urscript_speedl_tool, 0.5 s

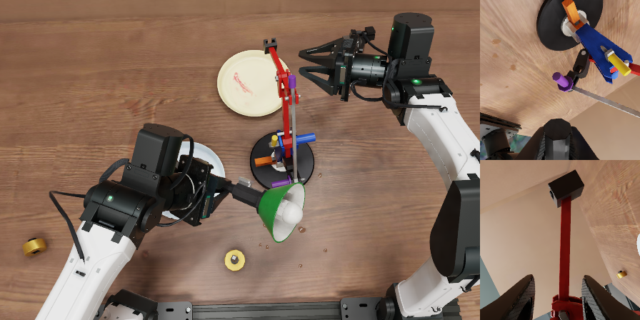R 110 661 414, -94 22 27, 9 91 -41, 33. L -38 700 190, 62 74 26, 23 -49 84, 16. Camera 917, -1 95 32, 100 1 0

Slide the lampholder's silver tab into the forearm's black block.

speedl(in_tool([0.001, 0.001, 0.001, 0.00, 0.01, 0.00]), a=5) # right
rq_move(167) # right
speedl(in_tool([0.000, 0.000, 0.000, 0.00, 0.00, 0.00]), a=5) # left
rq_move(255) # left
